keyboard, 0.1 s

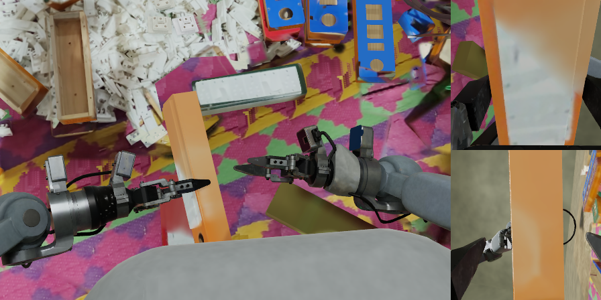R 28 946 191, -97 -22 5, -22 97 7, 96. L -45 936 152, 91 34 24, 35 -94 -1, 73. Camera 1201, 0 97 22, 100 0 0

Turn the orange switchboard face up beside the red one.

R> d6 f4 s5 i2 q1 l2 x1 L> a5 f7 s4 k1 j3 x40
